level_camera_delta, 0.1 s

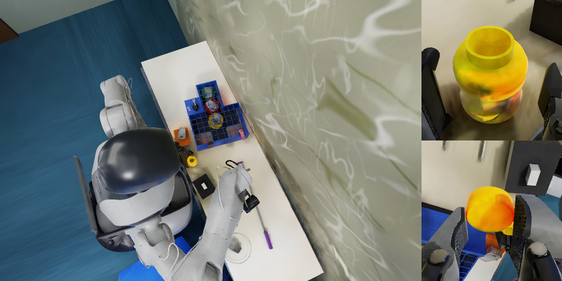R 86 1107 76, 0 100 -1, -77 0 -64, 32. L -100 1323 232, 95 11 -30, -31 -1 -95, 65. Camera 1360, 1 97 25, 100 -1 0

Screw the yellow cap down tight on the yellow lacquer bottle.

R500500500500500500489 L512506498500500500501
